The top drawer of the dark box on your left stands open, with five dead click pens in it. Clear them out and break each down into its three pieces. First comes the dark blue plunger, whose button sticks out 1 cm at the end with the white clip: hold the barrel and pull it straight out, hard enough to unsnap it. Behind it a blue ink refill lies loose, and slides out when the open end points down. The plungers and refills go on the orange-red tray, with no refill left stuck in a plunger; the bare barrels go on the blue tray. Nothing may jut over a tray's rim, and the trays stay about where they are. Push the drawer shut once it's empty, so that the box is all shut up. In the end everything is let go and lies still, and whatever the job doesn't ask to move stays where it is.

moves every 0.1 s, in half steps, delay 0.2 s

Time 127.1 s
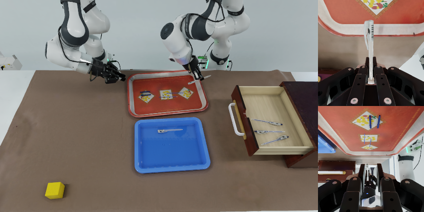C554 R461679421582556509489500599020e401578517 L560686427556583504490502599009e585583515

L451526420506500520491
L445530420508496522491
L441530416506496524491
L433530404502496528491e575524336
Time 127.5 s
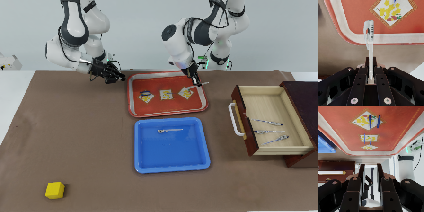C554 R461679421582556509489500599020e401578517 L556687417549587501493503600009e588582505

L444526422502496524491
L445526420504494524491
L445524414502494524491
L439524402500494526491
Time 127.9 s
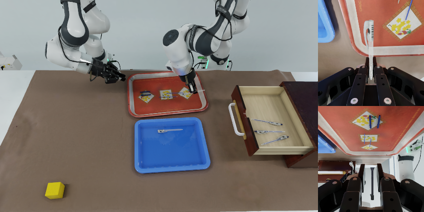C554 R461679421582556509489500599020e401578517 L549690407541591501494501600009e595583490

L449524420502494522491
L447528418502494522491
L443532412502494522491
L439532400500494524491
